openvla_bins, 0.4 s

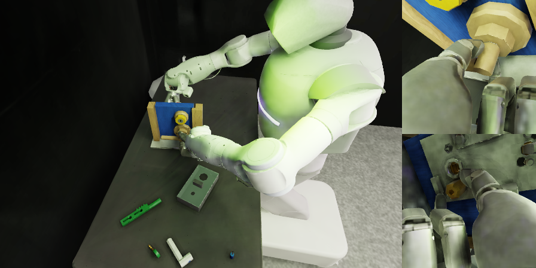R -102 -55 1100, 50 80 -33, 45 -57 -69, 34, tips -53 -68 200, -49 -110 198, -29 -73 101, -9 -76 96, 11 -84 87. L -89 8 1031, -32 -59 74, 15 74 66, 16, tips -41 85 192, -44 113 194, -23 80 98, -2 81 92, 15 86 84. Camera 826, 0 -70 -72

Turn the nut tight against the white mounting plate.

128 128 127 128 124 131 101 128 128 128 128 128 128 128 128 128 128 128 128 128 128 128 128 128 128 128 128 128 0 128 128 128 128 128 128 128 128 128 128 128 128 128 128 128
